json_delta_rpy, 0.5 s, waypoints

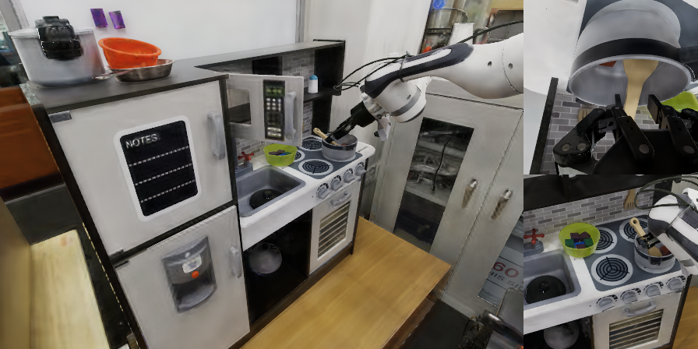R 785 -368 66, 67 25 -70, -35 94 0, 40. Camera 234 444 468, 66 -57 -50, -67 -74 -4

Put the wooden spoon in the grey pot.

{"arm": {"position": {"x": -36.3, "y": -13.9, "z": 62.5}}}
